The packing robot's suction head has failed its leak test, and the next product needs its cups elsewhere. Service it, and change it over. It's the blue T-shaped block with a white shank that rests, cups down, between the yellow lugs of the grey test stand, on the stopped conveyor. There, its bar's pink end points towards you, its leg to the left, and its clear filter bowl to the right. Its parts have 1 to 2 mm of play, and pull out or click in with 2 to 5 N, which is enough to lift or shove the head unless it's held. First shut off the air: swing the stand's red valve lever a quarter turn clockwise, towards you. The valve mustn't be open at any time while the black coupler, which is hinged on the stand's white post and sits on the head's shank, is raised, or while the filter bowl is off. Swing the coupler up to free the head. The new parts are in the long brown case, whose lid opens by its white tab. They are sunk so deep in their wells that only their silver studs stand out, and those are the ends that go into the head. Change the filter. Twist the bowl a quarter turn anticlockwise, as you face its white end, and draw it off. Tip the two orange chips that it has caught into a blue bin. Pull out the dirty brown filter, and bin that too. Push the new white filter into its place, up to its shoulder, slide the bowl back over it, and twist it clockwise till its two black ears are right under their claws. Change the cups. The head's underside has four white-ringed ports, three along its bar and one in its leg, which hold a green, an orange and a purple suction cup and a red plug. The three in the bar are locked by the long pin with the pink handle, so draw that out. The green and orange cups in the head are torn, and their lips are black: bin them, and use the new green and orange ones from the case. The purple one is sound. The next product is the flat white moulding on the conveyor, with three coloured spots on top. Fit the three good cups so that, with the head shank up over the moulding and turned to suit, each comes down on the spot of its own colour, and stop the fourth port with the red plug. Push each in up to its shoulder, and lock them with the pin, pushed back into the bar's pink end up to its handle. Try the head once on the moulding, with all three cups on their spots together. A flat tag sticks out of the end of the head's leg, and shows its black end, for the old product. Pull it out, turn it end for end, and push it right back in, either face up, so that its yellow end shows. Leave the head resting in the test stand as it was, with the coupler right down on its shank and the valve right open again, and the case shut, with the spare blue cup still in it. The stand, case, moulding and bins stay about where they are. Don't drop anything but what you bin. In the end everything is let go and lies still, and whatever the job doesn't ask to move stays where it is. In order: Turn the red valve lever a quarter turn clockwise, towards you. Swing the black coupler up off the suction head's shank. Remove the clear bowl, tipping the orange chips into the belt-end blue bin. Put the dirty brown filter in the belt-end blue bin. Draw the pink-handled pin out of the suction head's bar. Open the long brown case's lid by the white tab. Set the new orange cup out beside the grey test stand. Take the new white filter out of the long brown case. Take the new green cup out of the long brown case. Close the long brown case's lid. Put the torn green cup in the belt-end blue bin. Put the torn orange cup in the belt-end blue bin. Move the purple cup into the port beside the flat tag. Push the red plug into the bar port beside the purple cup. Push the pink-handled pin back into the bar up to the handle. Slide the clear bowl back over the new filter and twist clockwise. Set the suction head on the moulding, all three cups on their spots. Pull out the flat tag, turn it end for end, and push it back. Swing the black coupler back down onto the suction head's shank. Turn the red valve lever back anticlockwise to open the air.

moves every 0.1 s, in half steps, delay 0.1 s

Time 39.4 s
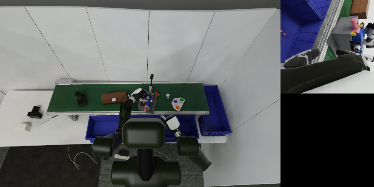C560 R538797364442558557464419546035e596771280 L512786405582554480524500597022e461773322

R445482530514490484500e479514531
R438484534516488478500e476516538
R448484529511492485500
R447480531514492484496
